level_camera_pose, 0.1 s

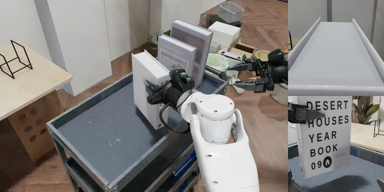R 289 460 608, -98 17 5, 6 2 100, 76. L 32 444 564, -49 19 85, 87 -1 50, 47. Camera 678, 0 67 74, 100 0 0
R572615402402517505506502600076 L508611391451519585587499550047

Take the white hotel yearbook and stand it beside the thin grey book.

R573613401402518489489500599078 L514607388469518593595500531000
